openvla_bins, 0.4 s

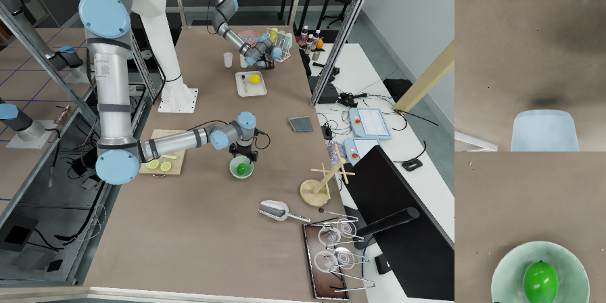R 83 45 1043, 3 56 83, 91 32 -25, 88. L 287 -786 1668, -21 -29 93, -96 25 -14, 68. Camera 1009, -3 -56 -83

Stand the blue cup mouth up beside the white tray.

128 128 128 128 128 128 255 128 130 131 142 124 129 80
